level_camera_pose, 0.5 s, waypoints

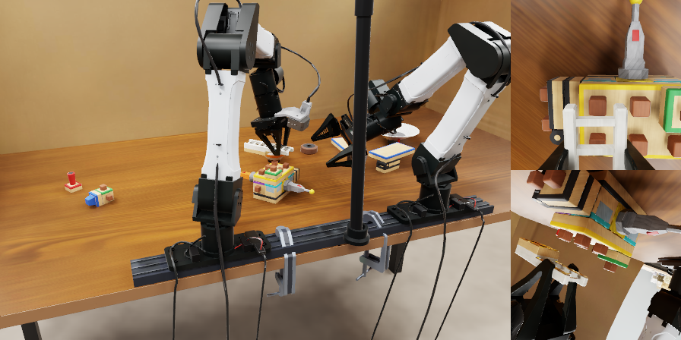R 165 401 1036, -90 42 -13, 29 34 -90, 95. L 58 403 1054, 24 97 -7, -52 7 -85, 31. Camera 517, 0 40 92, 100 1 0
R541600509410542487529534410095 L514601514524597493448507415031

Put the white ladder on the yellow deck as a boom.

R541600509410542487529534410096 L515604513525596490448505415000
